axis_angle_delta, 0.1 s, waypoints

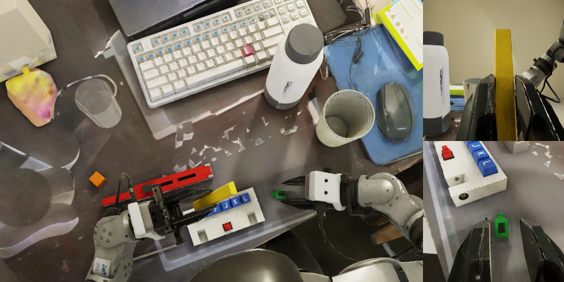R 163 -136 24, 31 81 -50, 93 -36 -1, 25. L 180 8 183, 1 -92 40, -100 0 2, 18. Camera 108 26 984, 19 -6 -98, -30 -95 0

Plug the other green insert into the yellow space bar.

right position: -0.1 0.1 -0.6; rotation: -0.09 0.10 0.99 0.6; gripper: 2.6
left position: 0.1 0.0 -0.1; rotation: 0.71 0.36 0.61 0.1; gripper: 0.3
